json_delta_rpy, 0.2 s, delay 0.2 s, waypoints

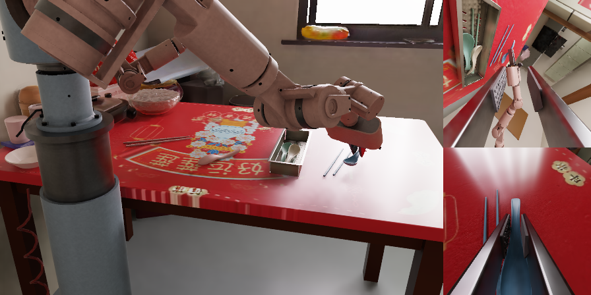R 759 -145 46, 63 30 -71, 39 -92 -4, 14. L 642 103 197, 44 -81 -40, 65 -2 76, 29. Camera -105 -867 493, 45 81 -38, 87 -49 0

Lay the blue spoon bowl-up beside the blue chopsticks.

{"right": {"position": {"x": 1.7, "y": -2.6, "z": -3.6}, "rotation": {"roll": -0.5, "pitch": -0.4, "yaw": 0.2}, "grip": 0.00}, "left": {"position": {"x": 0.7, "y": -0.6, "z": -0.3}, "rotation": {"roll": 0.1, "pitch": 0.2, "yaw": -0.3}, "grip": 0.38}}
